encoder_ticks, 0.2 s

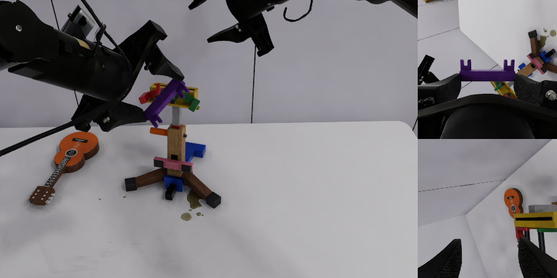R joints 20 102 -102 31 49 46, 452 -52 343, 51 62 -60, -37 -47 -80, 49. L joints -35 81 -66 -27 30 -35, 319 27 301, 48 -62 -62, -10 66 -74, 71. Camera -181 -3 618, 78 -6 -62, -8 -100 0
2271,3204,885,2402,2605,2571,49,1645,2970,1298,1742,2390,1648,71

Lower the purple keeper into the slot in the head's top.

2272,3195,884,2390,2592,2570,49,1698,2938,1316,1700,2318,1947,30
